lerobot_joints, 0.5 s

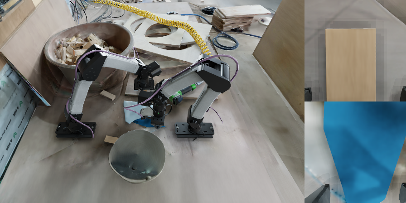R joints 76 81 34 -43 -1 -7, 43 -121 19, -1 2 -100, 99 -12 -1, 52. L joints -59 122 87 -42 -20 -57, 281 -41 40, 39 0 -92, 1 -100 0, 67. Camera -442 -95 793, 63 1 -77, 1 -100 0
{"right_j1.pos": 76.3, "right_j2.pos": 81.0, "right_j3.pos": 34.4, "right_j4.pos": -42.5, "right_j5.pos": -1.0, "right_j6.pos": -6.9, "right_grip.pos": 58, "left_j1.pos": -58.5, "left_j2.pos": 122.5, "left_j3.pos": 87.2, "left_j4.pos": -42.3, "left_j5.pos": -19.9, "left_j6.pos": -56.8, "left_grip.pos": 75}

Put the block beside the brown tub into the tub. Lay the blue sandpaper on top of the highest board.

{"right_j1.pos": 76.8, "right_j2.pos": 81.6, "right_j3.pos": 34.4, "right_j4.pos": -42.7, "right_j5.pos": -0.3, "right_j6.pos": -6.3, "right_grip.pos": 57, "left_j1.pos": -58.1, "left_j2.pos": 122.9, "left_j3.pos": 87.0, "left_j4.pos": -42.0, "left_j5.pos": -19.2, "left_j6.pos": -56.5, "left_grip.pos": 75}
